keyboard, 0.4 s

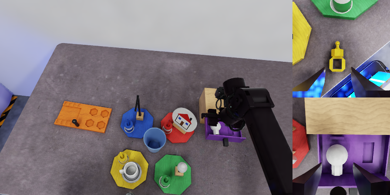R 271 660 276, 2 99 14, 99 0 -11, 47. L -31 744 0, 35 86 36, 72 0 -70, 37. Camera 782, -1 86 51, 100 1 0

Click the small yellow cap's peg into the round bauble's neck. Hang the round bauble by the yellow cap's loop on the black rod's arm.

R> f32 w5 l1 L> d8 f18 w8 i1
